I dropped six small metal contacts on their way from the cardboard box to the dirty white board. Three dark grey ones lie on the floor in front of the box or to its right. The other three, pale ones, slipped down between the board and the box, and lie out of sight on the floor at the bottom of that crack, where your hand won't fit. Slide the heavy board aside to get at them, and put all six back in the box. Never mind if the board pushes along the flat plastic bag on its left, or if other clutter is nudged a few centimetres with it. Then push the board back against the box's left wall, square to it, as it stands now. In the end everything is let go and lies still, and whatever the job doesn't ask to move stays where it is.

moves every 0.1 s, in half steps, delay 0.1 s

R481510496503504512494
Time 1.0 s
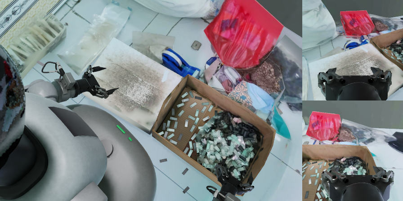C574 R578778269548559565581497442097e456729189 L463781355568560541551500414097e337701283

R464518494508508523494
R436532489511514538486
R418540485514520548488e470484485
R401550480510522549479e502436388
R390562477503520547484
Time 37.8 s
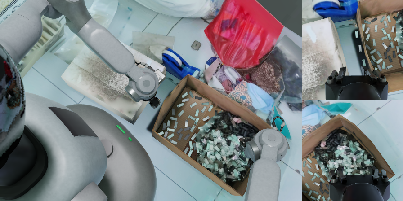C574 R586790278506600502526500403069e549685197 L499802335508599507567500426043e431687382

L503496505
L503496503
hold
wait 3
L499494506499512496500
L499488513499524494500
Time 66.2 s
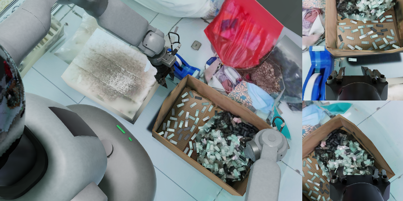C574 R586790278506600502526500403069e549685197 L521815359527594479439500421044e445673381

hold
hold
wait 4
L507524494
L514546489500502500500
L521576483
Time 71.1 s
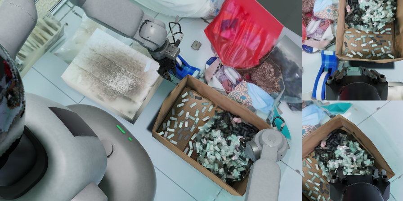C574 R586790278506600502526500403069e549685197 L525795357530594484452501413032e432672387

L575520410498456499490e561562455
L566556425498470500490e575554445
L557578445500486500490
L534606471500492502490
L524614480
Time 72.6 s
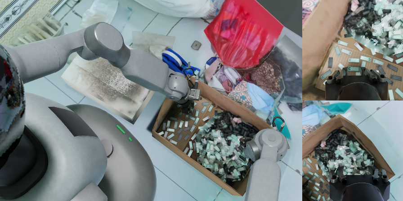C574 R586790278506600502526500403069e549685197 L547835332533594491477499403032e457702354

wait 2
L500500502502500500514
L500500502502500500514
L497470497500502498513
L493438496500504498505
L492392492497506497505
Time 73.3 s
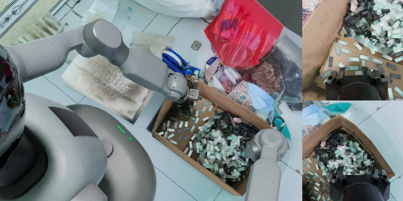C574 R586790278506600502526500403069e549685197 L545830334534594493477501403046e454698360

L491364480494508493500
L476356485494510491506
L459362491494510491500
L425394514494510493507
L400422530494510493505e405420574
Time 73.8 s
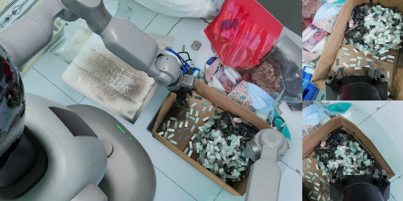C574 R586790278506600502526500403069e549685197 L538801335538592488471500404052e442683379

L380464547497510495506e396432562
L373486553497510495500
L369500556495508497505
L373500561495506497500
L377498562497506495506
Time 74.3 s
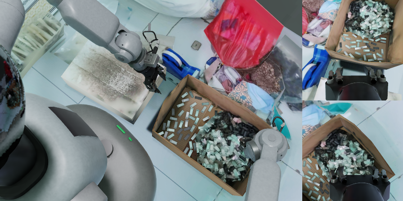C574 R586790278506600502526500403069e549685197 L509794350542589483464499407059e414668392

L374500565497506495500
L374500565497506497506
L376500567497506497500e376480482
L378500566497506495505e379486475
L377502570497504495500
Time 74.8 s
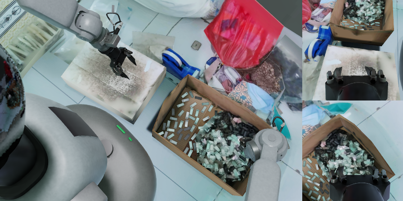C574 R586790278506600502526500403069e549685197 L478793366545586477458498409067e384660391

L380502574499504496505
L374504575499504496500
L374502577499504496506
L373504580499504496500
L373506578499504496506
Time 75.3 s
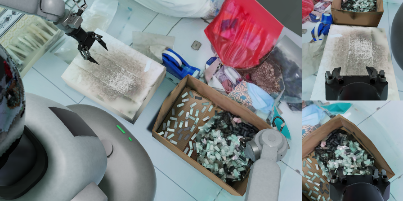C574 R586790278506600502526500403069e549685197 L445792385550582472452499412074e363656384

L369508579500504498500e466502479
L374528575500506498506e495518495
L385544577499506494500
L422576553499506496506
L447602535500506500500
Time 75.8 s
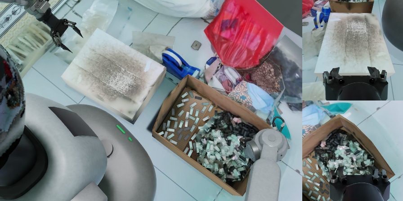C574 R586790278506600502526500403069e549685197 L418800401553578467447500415082e363662383

L480588511500506500500
L488568509502504501500e522574489
L496538507e496550482
L505522503
L506508507
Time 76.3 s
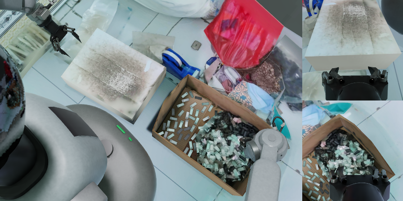C574 R586790278506600502526500403069e549685197 L416815401552578465444500417084e372677384

L502504501
hold
hold
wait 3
L516502488
L529500477
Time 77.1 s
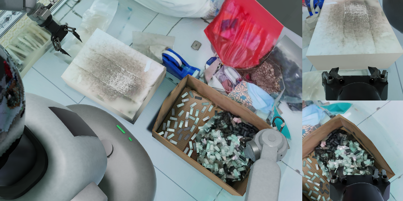C574 R586790278506600502526500403069e549685197 L416816401552578465444500417084e372677384

L535498475
L530496478e486500495
L523498482e486502493
L527496483
L537496475
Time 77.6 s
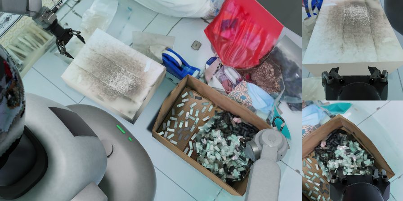C574 R586790278506600502526500403069e549685197 L421816397551579467445500416084e370676383

L550492468
L562490458496504493500
L569488453494504491500
L571488452496504493500e495506497
L570486457496502493500e493504496
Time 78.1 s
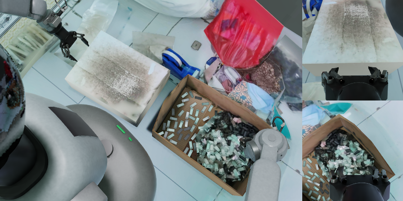C574 R586790278506600502526500403069e549685197 L427816394550580467445500416085e369675383

L568484457496502493500
L564486460496502493500
L563486460496502493500
L563486460499502494500
L566484459499502494500
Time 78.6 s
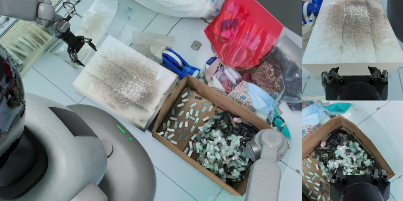C574 R586790278506600502526500403069e549685197 L436816387549580467445499416085e369675383

L568482457496502493500
L560482465496502491500
L551486471496502493500
L519486493497502495500
L494486510499502494500
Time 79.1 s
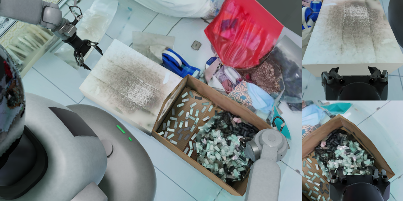C574 R586790278506600502526500403069e549685197 L441815383550579466445499416085e368674383

L468470530499502494500
L445460544
L449444545502498501509e454460486
L475428526502498500509e449452483
L496434507500500498509
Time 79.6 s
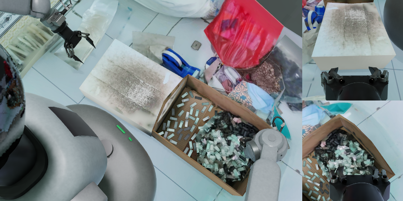C574 R586790278506600502526500403069e549685197 L433805390552578465445500417089e363669382

L496452501
L498470500
L499482502
L500492502
L502496501
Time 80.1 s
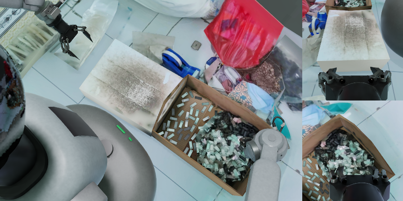C574 R586790278506600502526500403069e549685197 L432796390552578464444499417095e358663380

L502496501
L500498502
L501498504
L501498504
L501498504
L501498504
hold
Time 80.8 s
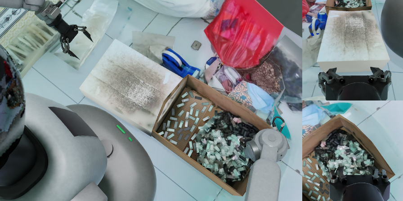C574 R586790278506600502526500403069e549685197 L432796390552577464444500417095e358662380

hold
hold
hold
hold
hold
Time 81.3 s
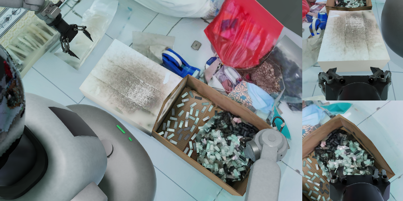C574 R586790278506600502526500403069e549685197 L432796390552578465444500417095e358662380

hold
hold
hold
hold
hold
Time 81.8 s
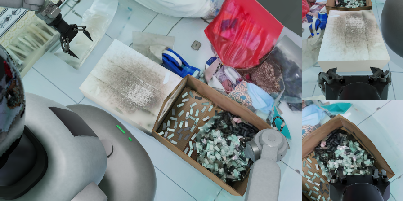C574 R586790278506600502526500403069e549685197 L432796390552578465444500417095e358662380

hold
hold
hold
hold
hold
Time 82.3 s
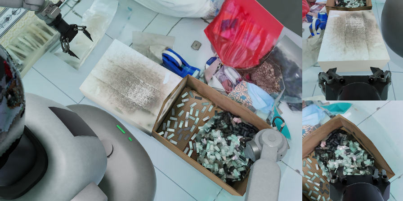C574 R586790278506600502526500403069e549685197 L432796390552578465444500417095e358662380

done
